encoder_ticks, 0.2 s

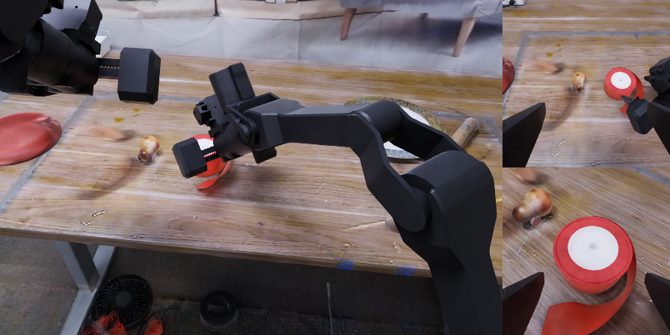R joints 38 129 99 -13 0 0, 476 122 69, 58 44 -69, 62 -79 1, 86. L joints -1 70 74 -45 -1 -1, 352 245 269, 75 0 -66, 0 -100 -1, 86. Camera -98 12 536, 75 5 -66, 9 -100 2
2483,3518,3176,1900,2053,2043,86,2037,2846,2891,1535,2037,2041,86

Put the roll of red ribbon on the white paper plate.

2482,3522,3171,1907,2050,2040,86,2037,2846,2891,1535,2037,2041,86
